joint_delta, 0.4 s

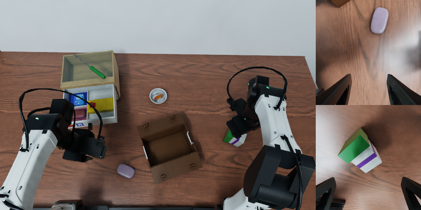R joints -13 102 80 -70 8 -38, 304 -350 126, -5 -12 -99, 41 -91 9, 90. L joints 1 77 61 -76 17 102, 206 208 153, -1 -28 -96, -99 16 -4, 48. Camera 18 -35 879, 46 1 -89, 2 -100 -1

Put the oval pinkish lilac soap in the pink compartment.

R483465467521467596501 L347456418558488390501
